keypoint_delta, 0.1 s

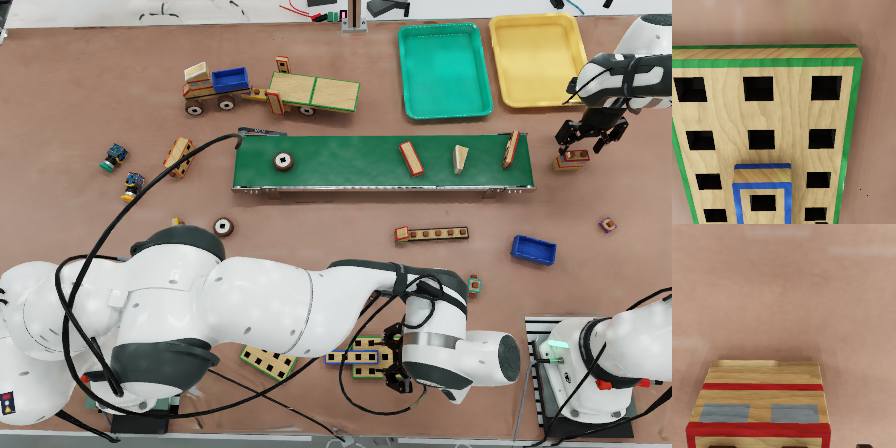R 591 952 501, 1 96 -27, 100 0 4, 86. L 61 951 -4, -50 86 0, 0 0 -100, 53. Camera 1024, -4 95 31, 100 4 0

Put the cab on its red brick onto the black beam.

R501521495505501503496501504 L500500500500500496500500505
